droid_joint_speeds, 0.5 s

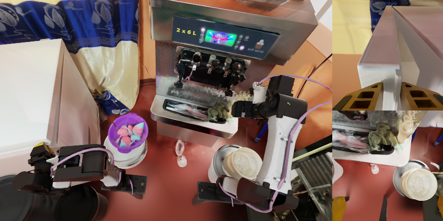R joints -13 76 97 -82 -5 -11, 272 -277 314, 49 -1 -87, -1 -100 1, 94. L joints 103 90 30 51 76 97, 89 567 189, 89 45 -4, -2 -3 -100, 17. Camera -118 39 890, 53 3 -85, 9 -100 2

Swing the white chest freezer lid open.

[0.00, 0.00, 0.00, 0.00, 0.00, 0.00, 0.00, -0.03, -0.07, 0.22, 0.34, 0.08, -0.64, 0.83]
